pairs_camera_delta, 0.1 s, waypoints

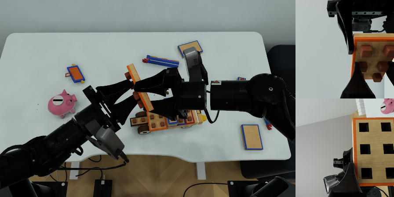R -5 -4 482, -95 2 32, 27 59 76, 63. L -37 -12 500, 80 -58 18, 26 60 76, 45. Camera 854, 1 -40 -92

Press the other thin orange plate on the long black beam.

R: rotation rx=-0.4 ry=-0.2 rz=+0.0 grip=-41 | L: rotation rx=+0.3 ry=+0.2 rz=+0.7 grip=-45
